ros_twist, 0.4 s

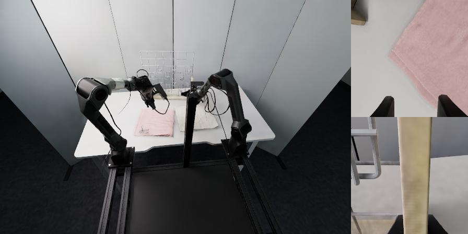R 475 -149 88, 91 -11 -41, -12 -99 1, 11. L 284 161 179, 53 4 -85, -76 -43 -49, 29. Camera -487 81 780, 71 -8 -70, -11 -99 0

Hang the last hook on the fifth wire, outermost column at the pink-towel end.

right_twist: {linear: {x: 0.000, y: 0.000, z: 0.000}, angular: {x: 0.00, y: 0.00, z: 0.00}}
right_gripper: {position: 0.000}
left_twist: {linear: {x: -0.132, y: 0.071, z: -0.084}, angular: {x: 0.24, y: 0.76, z: -0.78}}
left_gripper: {position: 0.030}
